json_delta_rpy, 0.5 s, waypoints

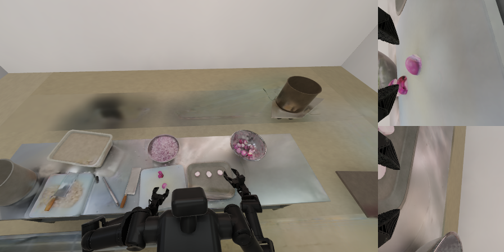R 423 -371 116, 90 24 -37, 26 -97 0, 65. L 310 200 78, 76 -15 -63, 19 98 0, 66. Camera -40 3 1346, 62 -3 -78, -5 -100 1

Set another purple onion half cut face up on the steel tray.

{"right": {"position": {"x": 0.1, "y": 0.1, "z": 0.2}, "rotation": {"roll": 0.0, "pitch": 0.0, "yaw": 0.1}, "grip": 0.69}, "left": {"position": {"x": 26.5, "y": -4.8, "z": -38.0}, "rotation": {"roll": 0.1, "pitch": -0.2, "yaw": 0.2}, "grip": 0.70}}
